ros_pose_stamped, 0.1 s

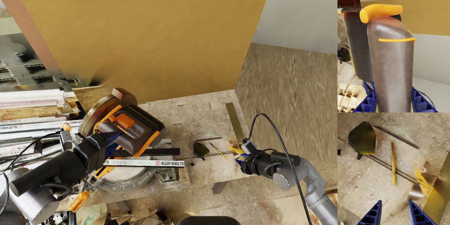R 455 -245 114, 51 43 -74, 65 -76 0, 35. L 390 209 483, 71 -54 -44, 35 -27 90, 42. Camera 67 56 1196, 50 0 -87, -1 -100 -1
right_pose: {position: {x: 0.4550, y: -0.2451, z: 0.1143}, orientation: {x: -0.876, y: -0.323, z: -0.335, w: 0.123}}
right_gripper: {position: 0.0352}
left_pose: {position: {x: 0.3895, y: 0.2086, z: 0.4827}, orientation: {x: 0.761, y: 0.378, z: 0.235, w: 0.472}}
left_gripper: {position: 0.0421}

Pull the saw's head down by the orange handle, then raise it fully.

right_pose: {position: {x: 0.4550, y: -0.2451, z: 0.1141}, orientation: {x: -0.877, y: -0.322, z: -0.335, w: 0.124}}
right_gripper: {position: 0.0348}
left_pose: {position: {x: 0.3989, y: 0.2022, z: 0.4850}, orientation: {x: 0.772, y: 0.384, z: 0.224, w: 0.453}}
left_gripper: {position: 0.0304}
